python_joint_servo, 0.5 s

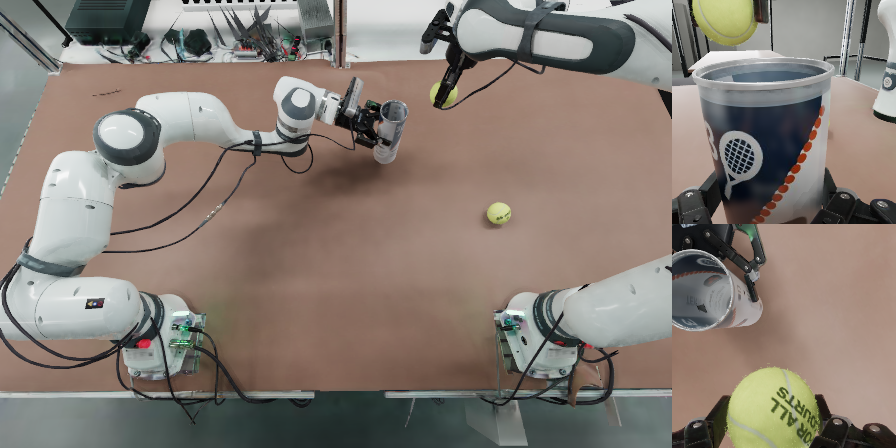R joints 13 8 12 -105 1 114 -36, 544 -259 300, -1 4 -100, 88 -47 -3, 67. L joints 1 80 -68 -78 -20 149 104, 521 -141 176, -24 -94 -25, -97 25 0, 74. Camera -54 19 936, 35 1 -94, 0 -100 -1
right.servo_j([0.225, 0.141, 0.214, -1.841, 0.012, 1.990, -0.622])
right.gripper.move(0.067)
left.servo_j([0.010, 1.391, -1.182, -1.364, -0.341, 2.600, 1.817])
left.gripper.move(0.074)

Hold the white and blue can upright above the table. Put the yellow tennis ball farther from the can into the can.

right.servo_j([0.313, 0.162, 0.259, -1.763, -0.047, 1.920, -0.441])
right.gripper.move(0.027)
left.gripper.move(0.034)
